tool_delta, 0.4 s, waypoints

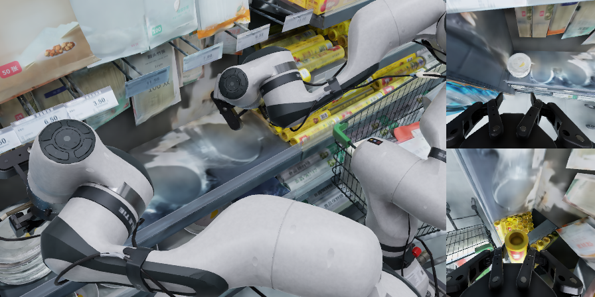R 109 778 1047, 25 65 72, -53 -53 66, 48. L -340 688 535, -40 86 31, 73 9 68, 71. Camera 1052, 0 68 73, 100 0 0

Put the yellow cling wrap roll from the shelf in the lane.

R435495558500503502460 L500500500500500500501
